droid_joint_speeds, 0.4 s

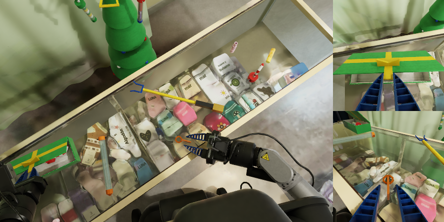R joints 18 -40 16 -119 86 -36 12, 276 -79 13, 47 80 -37, 86 -51 0, 30. L joints 58 70 45 -141 -129 -47 -130, 297 452 125, 64 13 -76, 19 -98 -1, 18. Camera 186 31 910, 25 -6 -97, -25 -97 0

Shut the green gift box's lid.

[0.00, 0.00, 0.00, 0.00, 0.00, 0.00, 0.00, 0.70, 0.01, -0.44, -0.37, -0.08, -0.55, 0.31, 0.09, 0.85]
